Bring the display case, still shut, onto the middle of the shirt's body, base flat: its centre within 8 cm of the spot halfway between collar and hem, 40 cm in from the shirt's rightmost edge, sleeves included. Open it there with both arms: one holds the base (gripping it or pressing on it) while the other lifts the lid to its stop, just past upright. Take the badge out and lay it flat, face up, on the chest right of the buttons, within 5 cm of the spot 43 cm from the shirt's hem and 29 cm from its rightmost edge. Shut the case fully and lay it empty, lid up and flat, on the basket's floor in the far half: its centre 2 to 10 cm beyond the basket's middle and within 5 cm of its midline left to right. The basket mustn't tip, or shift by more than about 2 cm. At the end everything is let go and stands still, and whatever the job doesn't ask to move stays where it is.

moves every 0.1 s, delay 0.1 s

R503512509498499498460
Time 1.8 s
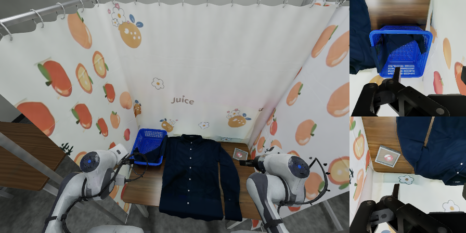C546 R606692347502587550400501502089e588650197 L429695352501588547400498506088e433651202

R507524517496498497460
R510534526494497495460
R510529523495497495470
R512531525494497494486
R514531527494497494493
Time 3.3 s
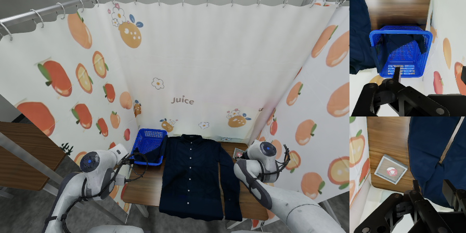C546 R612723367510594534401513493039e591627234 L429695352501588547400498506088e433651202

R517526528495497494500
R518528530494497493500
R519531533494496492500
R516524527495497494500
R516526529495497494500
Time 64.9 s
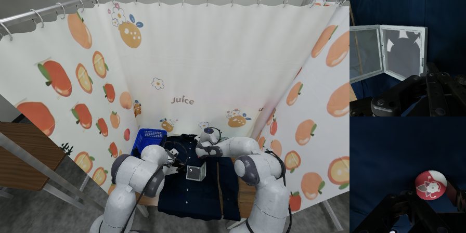C546 R557787410495600501485500401047e594652321 L522784376565576490425565511000e466644310

R501499498500500500519
R501493498500500500519
R501487499500500500512
R500473500
R499459501
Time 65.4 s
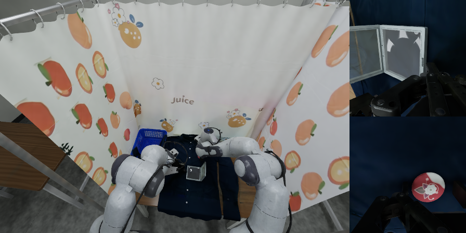C546 R557787409496600499485499401066e594652320 L522784376565576490425565511001e466644310

R505449497501500502500
R511445491501500504500
R519454480501500507479
R526465468501499508479
R530475460501499509481
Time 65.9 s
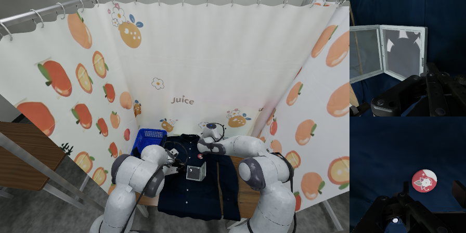C546 R562773408496600500484499401056e595645313 L522784376565576490425565511001e466644310

R521483468502499508500
R514485465503499507500 L502502499
R508485461504499506500 L504504499
R505485458504498506500 L506505498
R502486453504499505500 L505504499
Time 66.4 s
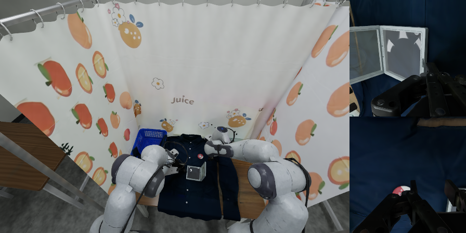C546 R570770396490599498484497401045e598637303 L523785376565576489425565512001e466644310

R500487451504499503500 L504503500
R497488449504499502500 L502502501
R497489462504499502500 L501501502
R495489463504499501500
R493489462505500501500
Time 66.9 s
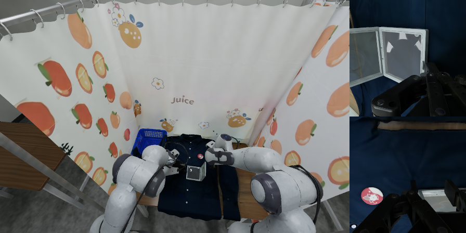C546 R569769379487599498485496401045e594630291 L524786375564576489425565512001e467644311

R492490468505500501500
R486489478505500501500
R479487490505499500500
R472486500505499501500
R466486505504500502500
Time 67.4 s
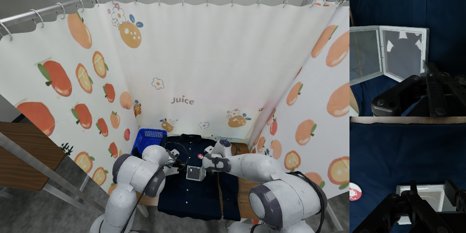C546 R564767369488599498486496401045e589627283 L524786376565576490425565511001e467644311

R464488507504502502500
R463488510504502502500
R462492512504502502500
R462496514504501502500
R462503514503500502500
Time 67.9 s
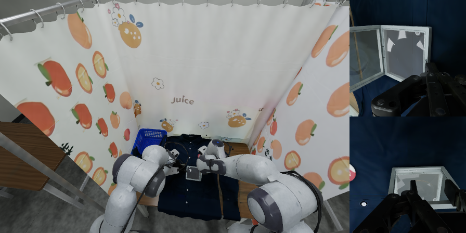C546 R552765369488599499485497401045e586627283 L524786376565576490425566511001e467644311

R462509515503500502500
R463516516502500502500
R463520516502500503500
R467524516502500503500
R470526516502500503500
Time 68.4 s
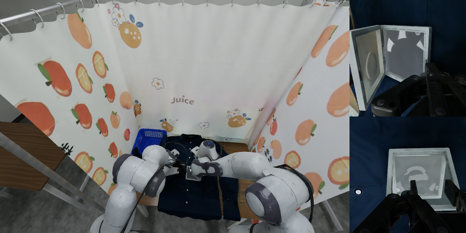C546 R541769370489599500485499401045e587629289 L524786376565576490425565511001e467644311

R476526515
R478525514501500501500
R482523513501500499500 L491495500500499501500
R485520513501501497500 L482490501500499503500
R487516512502500495500 L474479499501499510500
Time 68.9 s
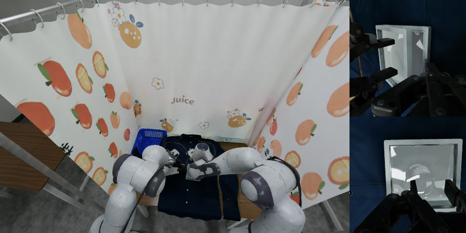C546 R536779371491600499486497401045e587634300 L523786376564576490425565511001e467644310

R490514510502500494500 L469468495502500516500
R492510506501500496500 L468457490502500521500
R494507502 L469449485502499523500
R495506501 L477458483501499516500
R496506500 L484471483500499509500
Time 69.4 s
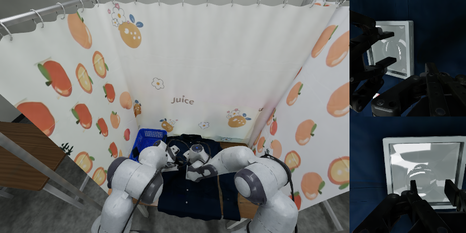C546 R534783371497600499485499401045e584637304 L514778379547588493413547514001e465639304

R496506500 L487485485499499504500
R496506500 L487495488498499503500
R495492505 L489497491498499503500
R493478510 L491496492499499503500
R493476510 L493494494
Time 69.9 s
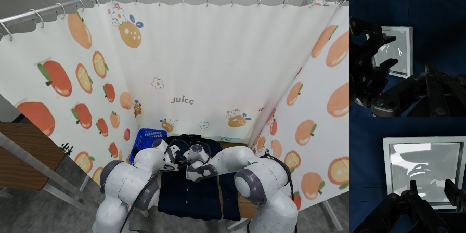C546 R534783371498600499485499401045e584637303 L512774376543590494411543514001e462635298

R493468509 L496493495
R495461506 L498494496
R511463501501500502540 L503498498500500503534
R527466498501499502540 L507502499500500506534
R541471494501499502540 L512506500501500508534
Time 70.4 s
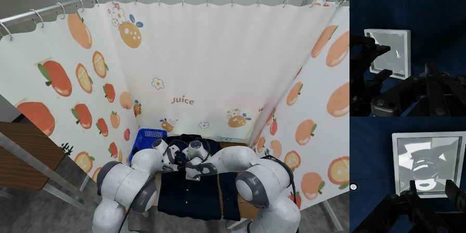C546 R534776374499600499485499401054e584635300 L510772375540591494410541513007e461633296

R537479492501499502528 L512506501501500507521
R539481490501499502515 L513508502501500508508
R538481489 L512509504501500509500
R541479489501499503500 L512511506502500510500
R534480491 L511511507501500507500
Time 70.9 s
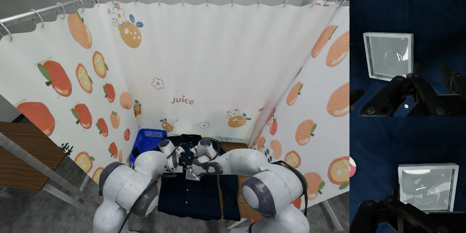C546 R548772373499600499485498401089e586631292 L514772373531595495406531514034e463633294

R536479491 L512513508501500508500
R538479490 L512515510501500509500
R543479490 L513516511502500511500
R536481492 L513516512501500509500
R538481492 L514517512501501509500
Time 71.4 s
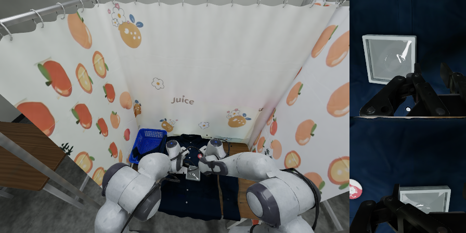C546 R562768370498600498485498401089e587627285 L517773372521598497403521514034e466634293

R539480492 L513517512501501510500
R544480491 L513518512501501511500
R536481493 L512516511501500509500
R536481493 L513516510500500510500
R533482493 L511516509500500510500
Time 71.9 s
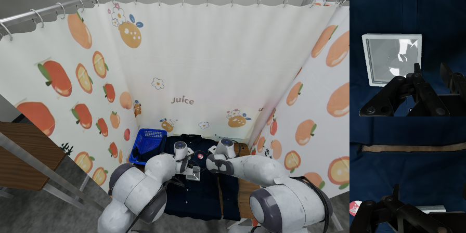C546 R577765368498600498485498401089e588626278 L521774372512599500402512514034e471636293

R531482493502500502500 L510515509499501510500
R529483494502500502500 L510515509499501509500
R524484494503499502500 L508514509499501508500
R516486496503499502500 L506514509499500507500
R508488496503499503500 L503517509499500505500
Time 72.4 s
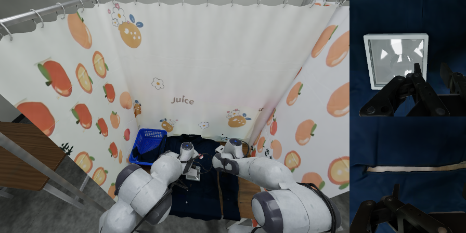C546 R588762366499600498484498401089e588625275 L524776372504600501401504514034e475638292

R503489497502499503500 L502519508499500504500
R501490498502499503500 L501521508498501504500
R500490499502499502500 L502519508499501503500
R500490499503499502500 L503519509
R500490499503499502500 L504520509
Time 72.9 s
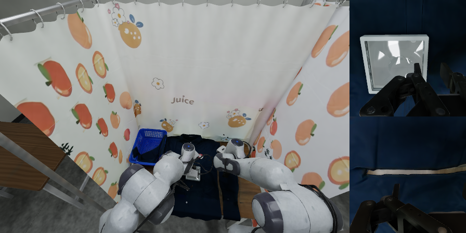C546 R590761366499600498485498401089e588624273 L524778372502600501401501514034e477639293

R501491499503499502500 L504521509
R501493498 L505520509
R500496499 L506518509
L507516509
R498501500 L507514508
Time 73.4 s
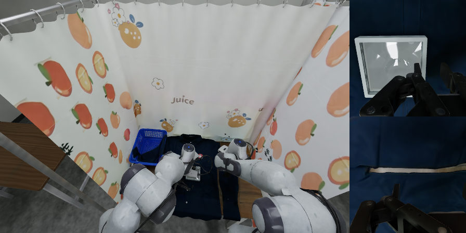C546 R590759365497600500485500401089e587624270 L523781372500600501401500514034e479640294

R498502501 L507513508
R499502502 L506513507
R500502502 L504511505
R500502502 L502508503
R500502502 L500503501
